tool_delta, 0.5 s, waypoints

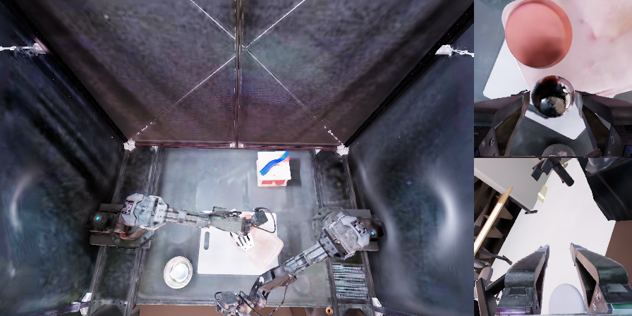R -28 948 -213, -64 29 -71, -40 66 63, 26. L 11 990 123, -1 100 5, 48 5 -87, 50. Camera 1142, 1 91 42, 100 -1 0

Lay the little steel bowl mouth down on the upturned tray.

R503502503500500500501 L499501499499500499460
